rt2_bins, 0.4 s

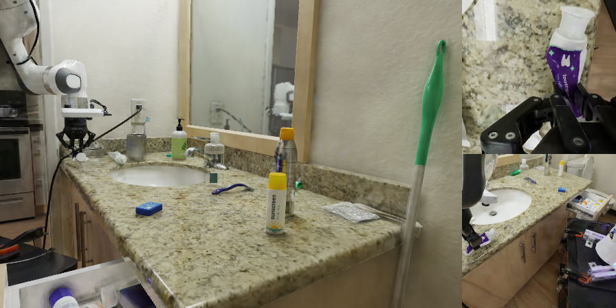R 545 142 38, -1 0 -100, -86 50 1, 22. Camera -278 -844 235, 91 39 -15, 40 -92 3

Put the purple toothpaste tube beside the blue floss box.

0 116 86 155 129 128 104 255
